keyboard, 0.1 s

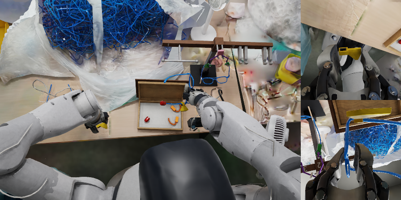R 154 909 370, -26 70 66, -96 -25 -11, 17. L -208 1032 259, 7 100 -1, 86 -6 51, 41. Camera 1144, 0 94 34, 100 0 0

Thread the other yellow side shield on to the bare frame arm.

R> d1 r2 w1 x17 L> d4 r3 w1 l1 x41
